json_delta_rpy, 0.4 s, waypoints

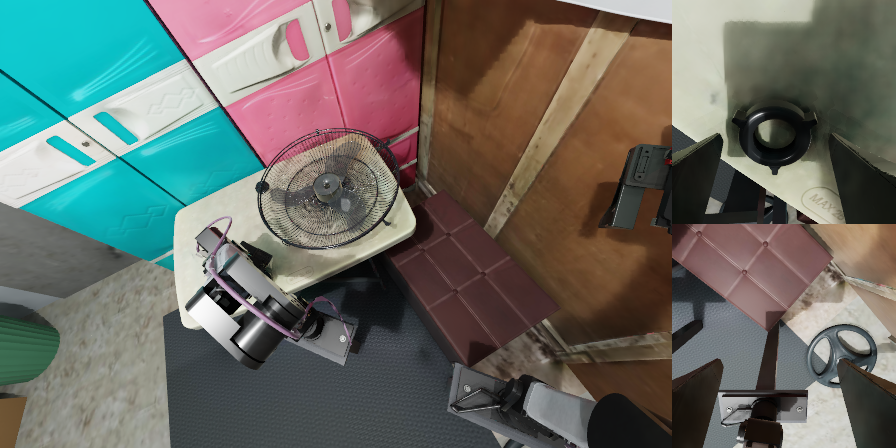R 279 -275 316, 47 0 -88, 0 -100 0, 87. L 69 436 25, 4 37 -93, 100 -10 0, 80. Camera -7 -12 730, 37 35 -86, 35 -91 -22

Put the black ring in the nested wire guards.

{"right": {"position": {"x": 0.1, "y": 0.1, "z": 0.2}, "rotation": {"roll": 0.0, "pitch": -0.1, "yaw": 0.0}}, "left": {"position": {"x": -0.5, "y": -1.0, "z": -6.1}, "rotation": {"roll": -0.3, "pitch": 0.1, "yaw": -0.1}, "grip": 0.93}}
